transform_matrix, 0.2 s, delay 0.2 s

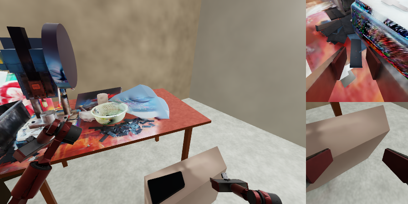R 631 -416 -272, 74 1 -67, 1 -100 -1, 92. L 561 572 23, 24 70 -67, 95 -31 1, 35. Base. Camera 80 1 505, 91 0 -41, 0 -100 1
right matrix: 0.669 0.012 0.744 0.631 0.004 -1.000 0.013 -0.416 0.744 -0.006 -0.669 -0.272; gripper: 0.092
left matrix: 0.203 0.950 0.239 0.561 0.638 -0.314 0.703 0.572 0.742 0.010 -0.670 0.023; gripper: 0.035
base: 0.000 0.000 0.000

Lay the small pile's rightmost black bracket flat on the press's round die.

right matrix: 0.669 0.012 0.743 0.631 0.003 -1.000 0.013 -0.416 0.743 -0.006 -0.669 -0.272
left matrix: 0.207 0.948 0.240 0.561 0.638 -0.317 0.702 0.572 0.742 0.008 -0.670 0.017; gripper: 0.022
